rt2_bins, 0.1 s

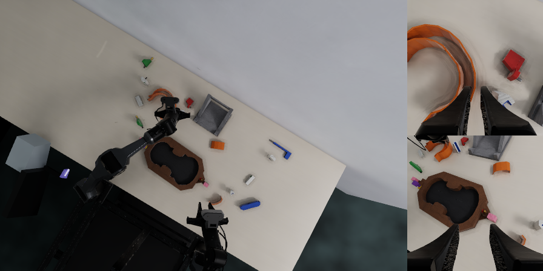R 225 -184 240, 48 46 -75, 41 -87 -27, 36. L 525 162 72, 44 23 -87, 45 -89 -1, 14. Camera 399 -84 1314, 7 5 -100, 50 -86 -1

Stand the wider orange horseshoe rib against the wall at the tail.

0 128 128 128 128 128 128 160 129 128 125 128 128 128 223
